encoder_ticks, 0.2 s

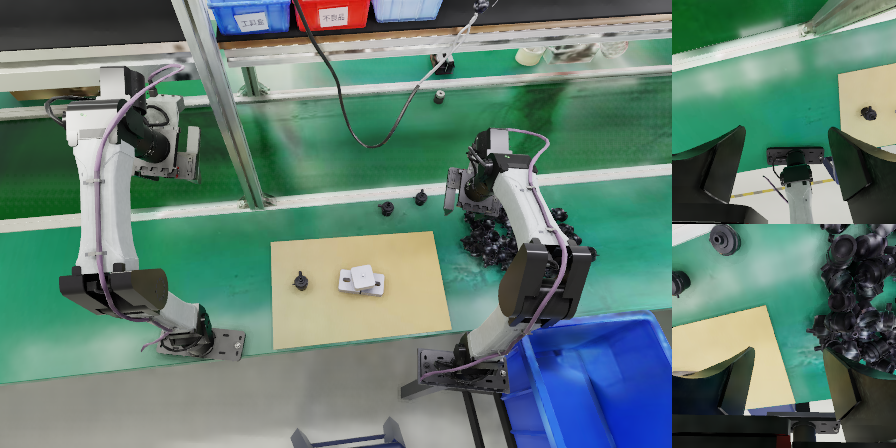R joints 2 99 82 -55 0 7, 355 -290 130, 32 2 -95, -6 -100 -4, 72. L joints 11 86 110 -88 6 10, 274 351 300, 44 -3 -90, -1 -100 3, 87. Camera -149 -7 947, 47 3 -88, 10 -100 2
2076,3169,2986,1419,2047,2123,72,2174,3032,3297,1046,2121,2157,87

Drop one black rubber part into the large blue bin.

2124,3247,3084,1393,2060,2093,72,2174,3032,3297,1046,2121,2157,87
